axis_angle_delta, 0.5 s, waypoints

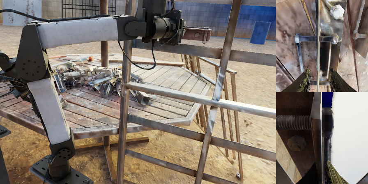R 385 -440 457, 98 -18 -2, 3 3 100, 8. L 191 168 67, 40 -12 -91, 87 -25 42, 26. Camera -301 -667 519, 80 45 -40, 51 -86 6

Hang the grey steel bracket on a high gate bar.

right position: -0.1 -0.3 -1.2; rotation: 0.48 -0.87 -0.09 1.4; gripper: 0.0
left position: 0.5 -0.2 -1.5; rotation: -0.94 0.29 -0.19 0.2; gripper: 2.6
